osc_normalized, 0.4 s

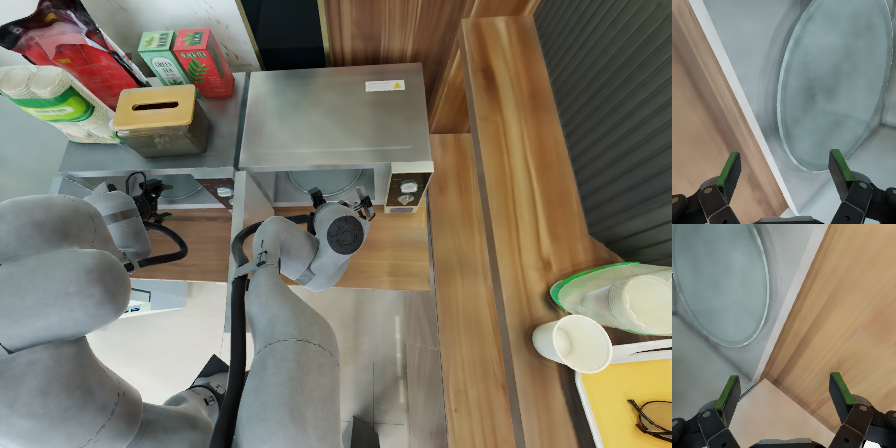R 577 255 148, 26 46 -85, -42 -74 -53, 85. L 366 719 91, 56 16 -81, 78 23 59, 84. Camera 366 -9 956, 24 25 -94, 55 -83 -8

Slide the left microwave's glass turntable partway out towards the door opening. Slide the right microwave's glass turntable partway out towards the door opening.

[0.009, 0.012, -0.012, 0.005, 0.010, -0.029, -0.98, -0.005, 0.002, -0.003, 0.002, -0.003, 0.002, -0.95]
